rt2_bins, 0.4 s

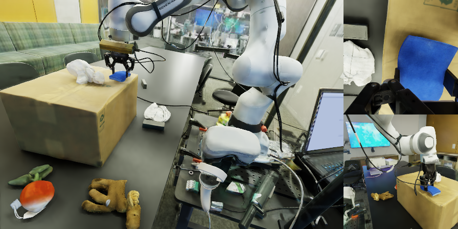R 616 -64 290, 5 -12 -99, 96 28 2, 62. Camera 179 664 566, 17 -86 -49, -95 -28 15

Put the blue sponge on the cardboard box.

0 128 128 125 128 128 128 191
